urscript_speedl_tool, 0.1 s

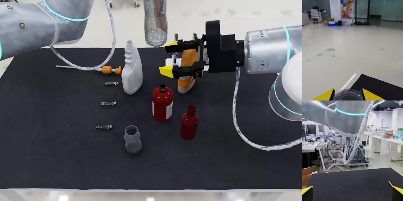R 34 382 480, -96 22 17, 18 1 98, 84. L 5 286 752, 78 41 47, 51 2 -86, 28. Camera 689, -2 75 67, 100 2 0

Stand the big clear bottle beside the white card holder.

speedl(in_tool([0.000, 0.000, 0.000, 0.00, 0.00, 0.00]), a=5) # right
rq_move(0) # right
speedl(in_tool([-0.158, -0.194, 0.076, -0.01, -0.02, 0.03]), a=5) # left
rq_move(255) # left
